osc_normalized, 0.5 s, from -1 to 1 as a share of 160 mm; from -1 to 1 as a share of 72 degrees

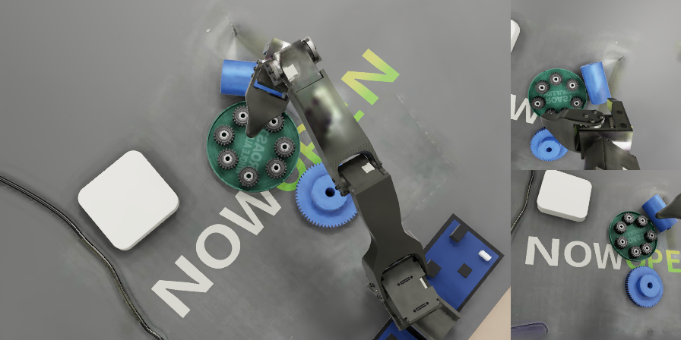R 196 -62 59, 24 -9 -97, 33 -93 17, 64. Camera 67 103 714, 12 -14 -98, -76 -65 0

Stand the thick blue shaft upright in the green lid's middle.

[0.052, -0.051, -0.010, -0.100, -0.068, 0.195, -0.69]
